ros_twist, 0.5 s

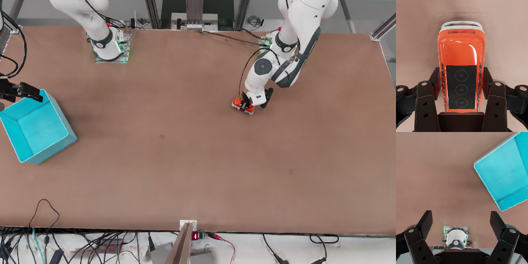R 546 -549 416, -12 0 -99, 3 -100 -1, 88. L 360 286 27, -1 1 -100, 89 -45 -1, 50. Camera 860 28 1031, -32 0 -95, -2 100 1

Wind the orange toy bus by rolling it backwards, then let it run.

right_twist: {linear: {x: 0.000, y: 0.000, z: 0.000}, angular: {x: 0.00, y: 0.00, z: 0.00}}
right_gripper: {position: 0.088}
left_twist: {linear: {x: 0.032, y: 0.120, z: 0.004}, angular: {x: 0.01, y: 0.00, z: 0.50}}
left_gripper: {position: 0.010}
